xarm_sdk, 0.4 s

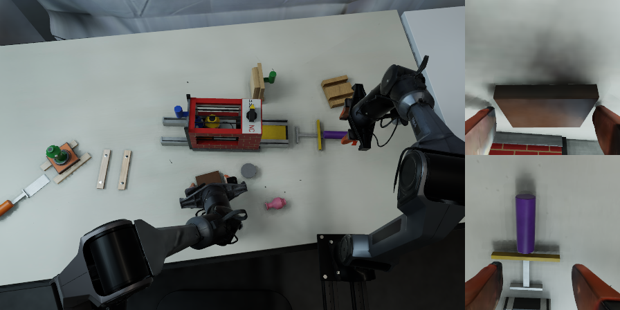R 301 -355 99, 3 14 -99, -99 16 -1, 50. L 225 7 17, 61 8 -79, -13 99 0, 76. Camera 6 -2 869, 32 -7 -94, -14 -99 2
right.set_servo_cartesian([301.5, -354.7, 99.4, -179.4, 8.0, -98.9])
right.set_gripper_position(423)
left.set_servo_cartesian([224.6, 6.7, 17.3, -179.9, 37.9, -172.4])
left.set_gripper_position(644)

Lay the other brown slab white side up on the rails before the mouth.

right.set_servo_cartesian([286.8, -320.2, 127.5, -171.2, 9.6, -86.7])
right.set_gripper_position(703)
left.set_servo_cartesian([224.7, 6.7, 17.4, -180.0, 37.9, -172.5])
left.set_gripper_position(452)
